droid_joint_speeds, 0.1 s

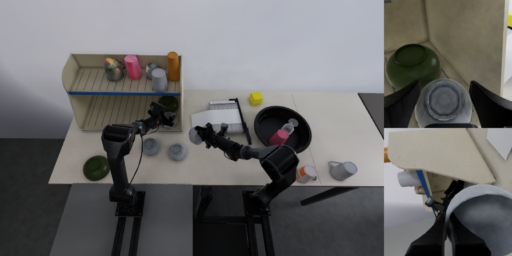R joints 38 94 -31 -13 -48 104, 316 -19 185, 68 70 -19, -22 -6 -97, 6. L joints -7 114 -52 43 -33 -25, 466 145 101, 72 -48 -50, -56 -83 0, 73. Camera -181 33 1017, 52 -2 -86, -1 -100 2

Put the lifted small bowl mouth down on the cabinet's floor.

[0.00, 0.00, 0.00, 0.00, 0.00, 0.00, 1.00, -0.34, -0.40, 0.07, -0.66, 0.75, -0.20, 0.26]
